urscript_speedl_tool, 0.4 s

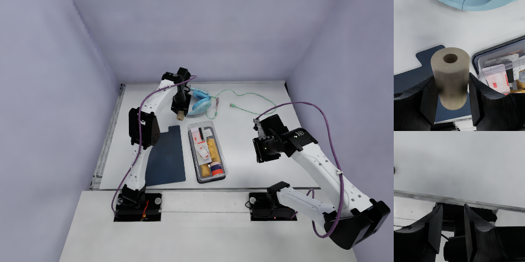R 280 694 269, -6 96 29, 98 0 22, 29. L -84 738 549, 8 98 21, 98 -4 -18, 38. Camera 846, 0 86 51, 100 0 0

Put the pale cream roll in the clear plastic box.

speedl(in_tool([0.000, 0.000, 0.000, 0.00, 0.00, 0.00]), a=5) # right
rq_move(181) # right
speedl(in_tool([-0.052, 0.103, -0.008, -0.01, -0.04, -0.26]), a=5) # left
rq_move(186) # left
